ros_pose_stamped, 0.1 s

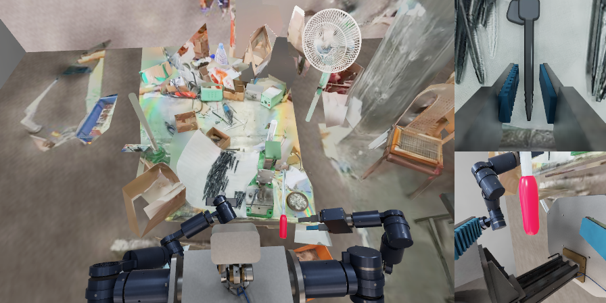R 213 -301 332, 13 84 -53, -9 -52 -85, 91. L 448 35 21, 34 -4 -94, -9 -100 0, 19. Camera -84 15 1323, 56 -1 -83, -5 -100 -2
right_pose: {position: {x: 0.2126, y: -0.3009, z: 0.3323}, orientation: {x: -0.872, y: 0.070, z: -0.035, w: 0.484}}
right_gripper: {position: 0.0908}
left_pose: {position: {x: 0.4477, y: 0.0346, z: 0.0209}, orientation: {x: 0.983, y: -0.045, z: 0.175, w: 0.010}}
left_gripper: {position: 0.0192}

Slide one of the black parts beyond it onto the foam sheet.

right_pose: {position: {x: 0.2127, y: -0.3010, z: 0.3325}, orientation: {x: -0.872, y: 0.070, z: -0.035, w: 0.484}}
right_gripper: {position: 0.0917}
left_pose: {position: {x: 0.4477, y: 0.0347, z: 0.0188}, orientation: {x: 0.984, y: -0.045, z: 0.173, w: 0.011}}
left_gripper: {position: 0.0188}
